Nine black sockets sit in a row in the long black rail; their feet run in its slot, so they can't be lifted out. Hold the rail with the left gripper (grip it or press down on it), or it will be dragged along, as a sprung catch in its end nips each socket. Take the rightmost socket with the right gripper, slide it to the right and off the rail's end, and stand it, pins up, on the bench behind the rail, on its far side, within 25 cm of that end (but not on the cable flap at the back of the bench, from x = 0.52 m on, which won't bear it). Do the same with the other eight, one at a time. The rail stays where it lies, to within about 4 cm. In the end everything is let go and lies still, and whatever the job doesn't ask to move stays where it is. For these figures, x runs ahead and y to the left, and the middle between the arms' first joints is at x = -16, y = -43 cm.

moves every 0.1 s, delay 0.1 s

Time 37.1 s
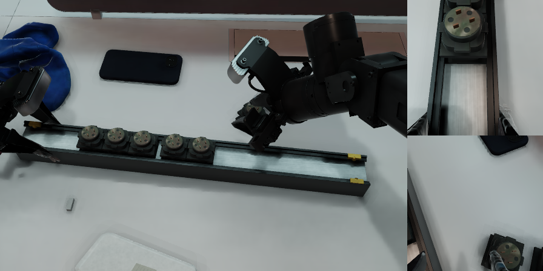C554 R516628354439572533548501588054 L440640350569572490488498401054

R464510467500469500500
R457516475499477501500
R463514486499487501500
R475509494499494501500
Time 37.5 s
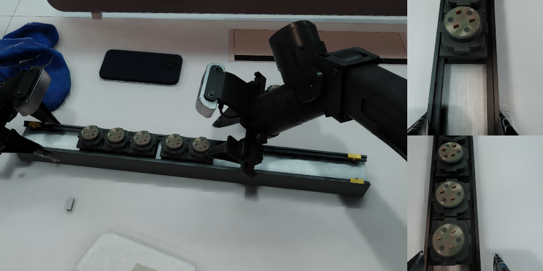C554 R503632344431572511515500599057 L440640350569572490488498401054

R489503499
R496501500
hold
hold
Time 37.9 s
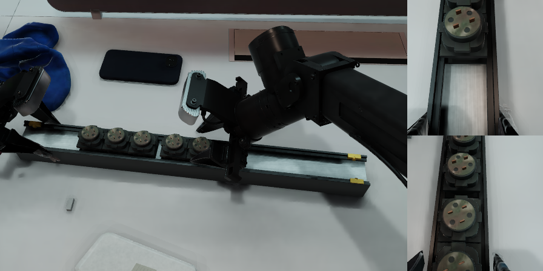C554 R498633344430571509512500599057 L440640350569571490488498401054

R499500498
hold
R499500498
R499500498
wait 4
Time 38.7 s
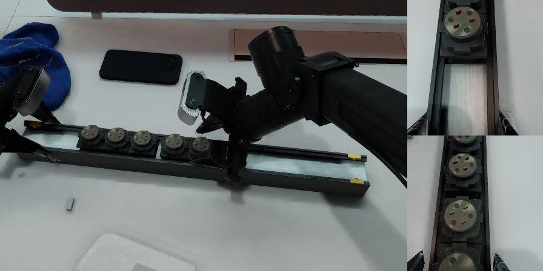C554 R498633343430571508512500599057 L440640350569571490488498401054

hold
R501500500500500500460
R501500500500500500460
R501500500500500500475
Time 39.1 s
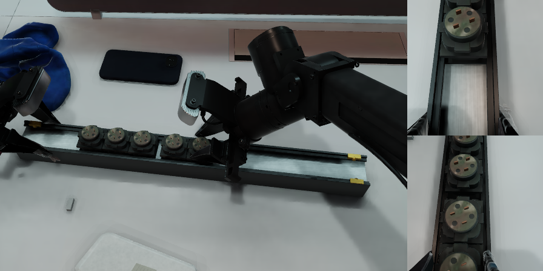C554 R498633343430571508512501599038 L440640350569571490488498401054

R501500500500500500486
R515500498500500500486
R530500495500500500486
R551501490
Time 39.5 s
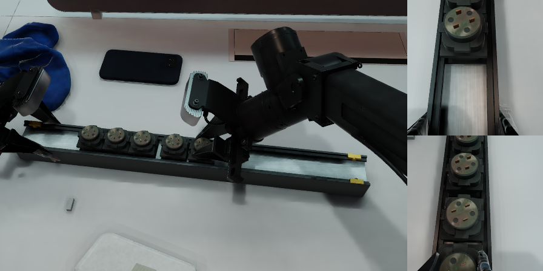C554 R501633343430571508512501599032 L440640350569571490488498401054

R563501488
R568501486
R567501484
R567501484 L500502500
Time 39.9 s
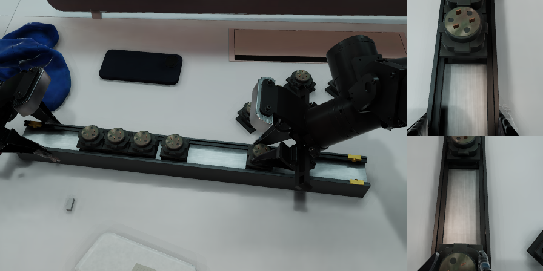C554 R525633340430571509514501599033 L440640350569571490488498401054

R566501484 L500504500
R558501484 L500505500
R551501484 L500507500
R545500485 L499505500
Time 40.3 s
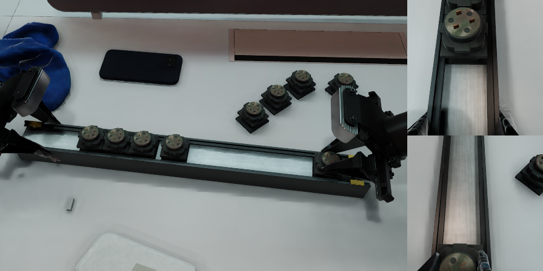C554 R549633336430570510514499599032 L440640350570570491488499401054

R542500486 L499504500
R544501485 L498502500
R552502487 L492500500499499503490
R548495506499508495490 L484501500499498505490
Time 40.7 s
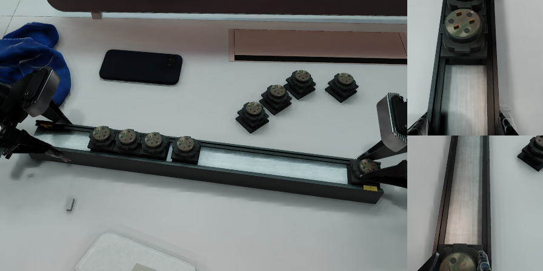C554 R562632332426567508511501599032 L445640350572568489486500401054

R539485524500516495490 L480501500500498506490
R501483545500524499490 L485501499500499505490
R477490556498530501490 L492501497499501504490
R464493564499534501490 L493501497499501504490
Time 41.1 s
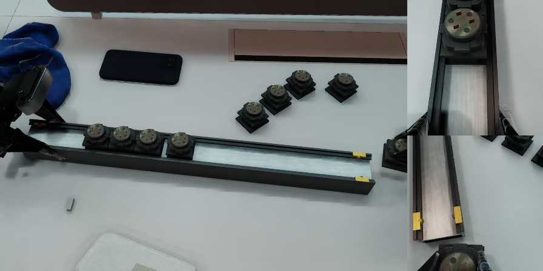C554 R572629343433571523533500594032 L442640350572569491488499401054

R465494567500536501490 L493501497500501504490
R469500566500536500490 L494501497500501504490
R471506564500534500490 L495501498500501503490
R482520546499524500490 L496501498
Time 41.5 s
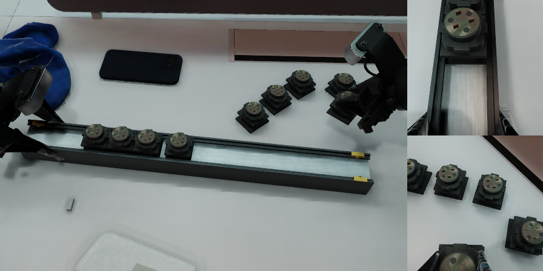C554 R557629367448571547567500574032 L441640350571570491488499401054

R492528529500514500490 L497500498
R502524514501507500490 L498500499
R504515508502504499490
R503504506502502499490
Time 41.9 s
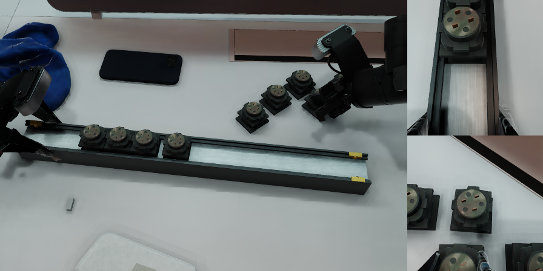C554 R552639375455572553578502563032 L440640350570571491488499401054

R503500505
R503500503
R503500502
R504500502
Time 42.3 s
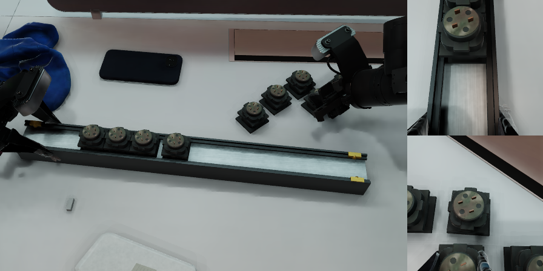C554 R552639376455572554578502562032 L440640350569571491488499401054

R504500502
R503500502
R502500501
hold
hold
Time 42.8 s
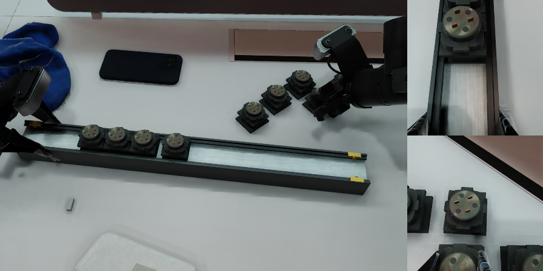C554 R553639377457572554579501562032 L440640350569571491488499401054

hold
hold
R500500500501500500518
R500500500501500500518
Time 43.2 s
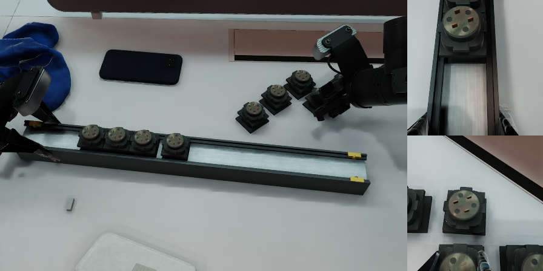C554 R553640377457572555579501562035 L440640350569572490488499401054

R499499500500499500512
R499497501
R501485498
R503475494
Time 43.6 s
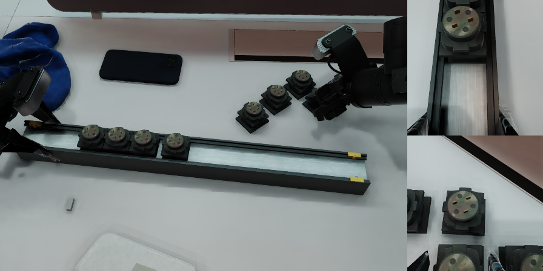C554 R553639377457572555579501561049 L440640350569572490488499401054

R487465484501493500500
R471462476501486501500
R449479467500478501500
R438495463499474501500
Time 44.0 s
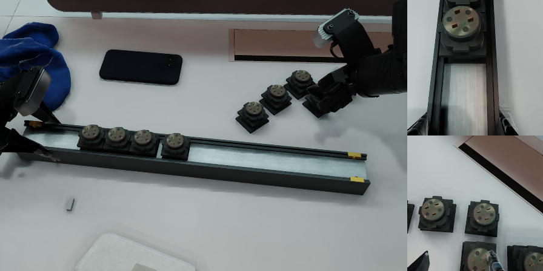C554 R547628371452571551573500569049 L440640350569572490488499401054

R435502462499473500506
R437501462500473500506
R439499463500474500505
R439499463500474501500
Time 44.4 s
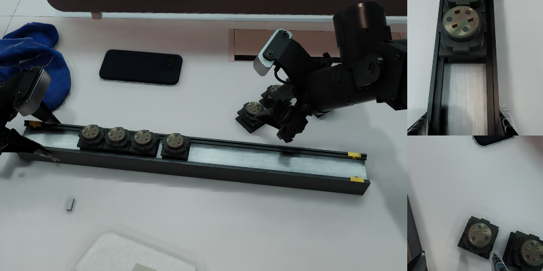C554 R523628357438572532546501589055 L440640350569572490488499401054

R438501466500475501500
R439506467499476501500
R447512478499484500500
R454515490499491500500
